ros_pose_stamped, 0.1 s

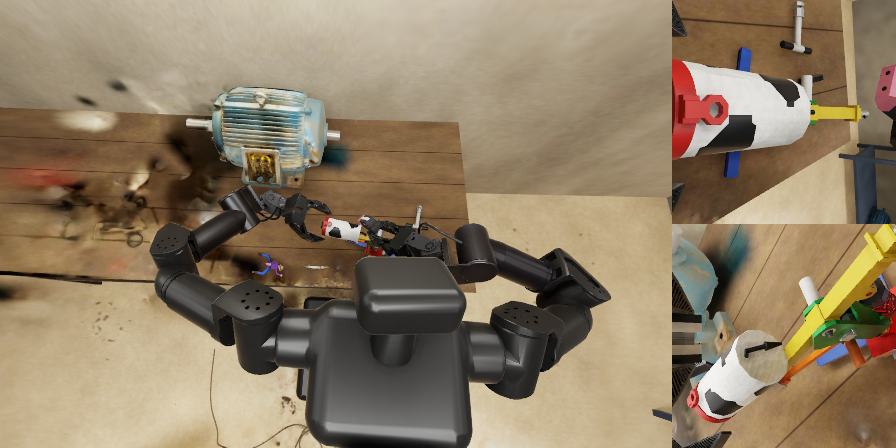R 306 -17 281, 44 55 -71, -78 63 0, 34. L 337 140 167, -14 -81 -57, -99 16 1, 95. Camera 50 92 1179, 29 2 -96, 8 -100 0
right_pose: {position: {x: 0.3062, y: -0.0169, z: 0.2813}, orientation: {x: -0.399, y: 0.833, z: 0.166, w: 0.346}}
right_gripper: {position: 0.0339}
left_pose: {position: {x: 0.3374, y: 0.1398, z: 0.1669}, orientation: {x: 0.576, y: -0.674, z: 0.297, w: 0.355}}
left_gripper: {position: 0.0947}

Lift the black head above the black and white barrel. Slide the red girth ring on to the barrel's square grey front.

right_pose: {position: {x: 0.3064, y: -0.0170, z: 0.2813}, orientation: {x: -0.399, y: 0.833, z: 0.166, w: 0.346}}
right_gripper: {position: 0.0000}
left_pose: {position: {x: 0.3386, y: 0.1448, z: 0.1684}, orientation: {x: 0.578, y: -0.673, z: 0.296, w: 0.354}}
left_gripper: {position: 0.0942}
